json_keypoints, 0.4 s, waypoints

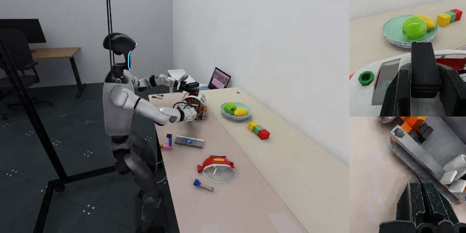R 354 2 16, 17 69 -70, 92 14 36, 0. L 422 126 143, 85 -46 -26, -47 -88 -1, 24. Camera 69 -845 587, 20 83 -53, 97 -23 0
{"right": {"points": [333.3, -80.5, 100.5, 344.7, 0.9, 12.5, 363.2, 3.7, 19.8]}, "left": {"points": [319.4, 181.1, 173.6, 411.3, 107.0, 142.6, 432.1, 145.7, 143.0]}}

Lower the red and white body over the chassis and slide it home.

{"right": {"points": [333.3, -80.6, 100.3, 344.7, 0.8, 12.3, 363.2, 3.5, 19.5]}, "left": {"points": [313.8, 169.3, 172.8, 412.8, 108.0, 142.3, 421.8, 125.8, 142.3]}}
